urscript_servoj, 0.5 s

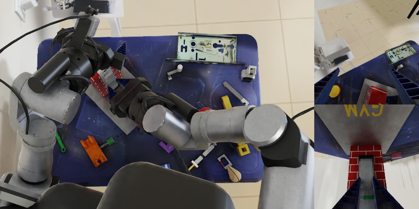R joints -89 -17 113 -90 -178 -31 14, 347 185 108, 34 61 -71, -88 48 0, 26. L joints -8 9 7 -137 14 84 92, 435 219 252, 79 -12 -60, -15 -99 0, 103. Camera 138 -1 1166, 18 5 -98, 28 -96 0
servoj([-1.5612, -0.2915, 1.9784, -1.5792, -3.1100, -0.5429, 0.2457]) # right
rq_move(191) # right
servoj([-0.1315, 0.1520, 0.1160, -2.3914, 0.2428, 1.4606, 1.6033]) # left
rq_move(0) # left

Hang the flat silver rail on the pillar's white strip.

servoj([-1.5513, -0.2890, 1.9809, -1.5710, -3.1049, -0.5403, 0.2450]) # right
rq_move(255) # right
